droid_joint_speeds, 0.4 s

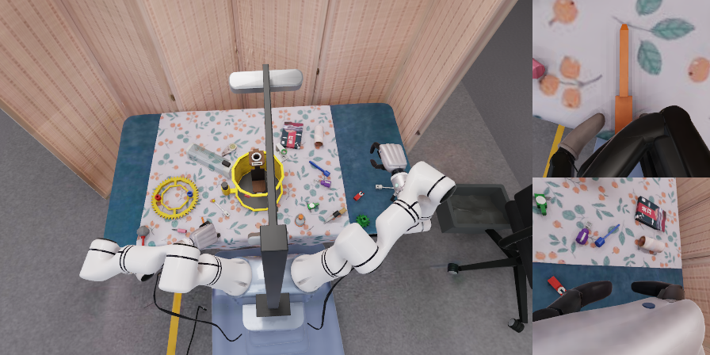R joints 44 -51 -33 -102 -59 96 15, 411 -412 261, 46 47 -75, 86 -4 50, 22, tips -7 99 117, -21 117 147, -26 82 95, -39 82 75, -57 86 66. L joints -15 -76 2 -84 129 56 55, 222 259 12, 16 9 -98, 29 -96 -4, 35, tips 16 92 118, 38 128 141, 39 81 90, 54 82 79, 65 87 60. Camera -183 14 1245, 48 -2 -88, -6 -100 -2

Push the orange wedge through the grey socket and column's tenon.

[0.00, 0.00, 0.00, 0.00, 0.00, 0.00, 0.00, 0.73, 0.000, 0.000, 0.000, 0.000, 0.000, 0.000, 0.000, 0.000, 0.000, 0.000, 0.000, 0.000, 0.000, 0.000, 0.000, 0.00, 0.00, 0.00, 0.00, 0.00, 0.00, 0.00, 1.00, -0.007, 0.010, -0.019, 0.000, -0.026, -0.007, 0.000, 0.000, 0.000, 0.000, 0.000, 0.000, 0.000, 0.000, 0.000]
